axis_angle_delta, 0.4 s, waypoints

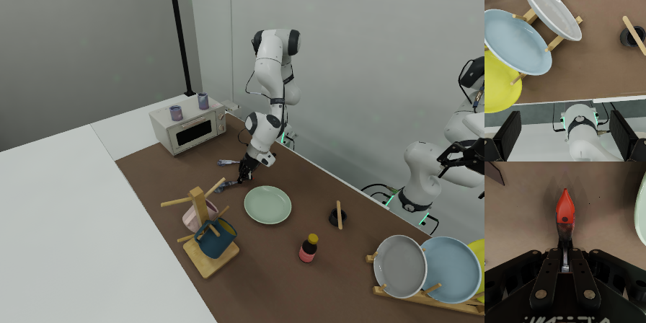R 524 -177 23, 34 -20 -92, 46 89 -2, 7. L 297 458 351, 0 0 -100, -8 -100 0, 87. Camera 993 370 787, -49 -56 -66, -75 66 0

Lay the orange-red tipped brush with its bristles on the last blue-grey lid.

right position: 0.9 0.2 -0.2; rotation: -0.89 0.22 -0.40 0.7; gripper: 0.0
left position: 0.0 0.0 0.0
